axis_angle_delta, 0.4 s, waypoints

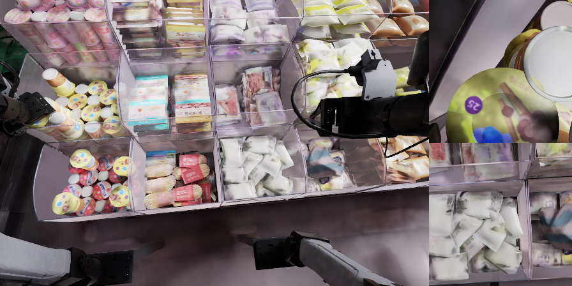R 274 -326 356, 49 1 -87, -2 -100 -2, 98. L 425 453 177, 37 31 -88, 64 -77 0, 79. Camera 83 -38 705, 39 -7 -92, -8 -100 4

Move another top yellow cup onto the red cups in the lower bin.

right position: 0.0 0.0 0.0; rotation: 0.52 -0.84 0.17 0.1
left position: 0.5 -0.2 -1.2; rotation: -0.33 0.94 0.13 0.9; gripper: 7.8
